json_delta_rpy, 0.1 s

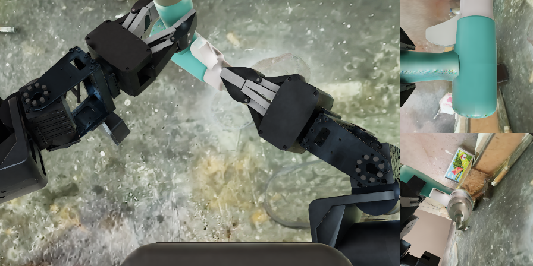R 352 -7 241, 58 74 -33, -81 49 -33, 0. L 441 69 243, 73 -66 -21, 63 76 -17, 42. Camera 151 -1 857, 21 6 -98, 2 -100 -6

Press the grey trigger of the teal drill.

{"right": {"position": {"x": 7.0, "y": 3.0, "z": -4.3}, "rotation": {"roll": -4.1, "pitch": 0.2, "yaw": 1.8}}, "left": {"grip": 0.00}}
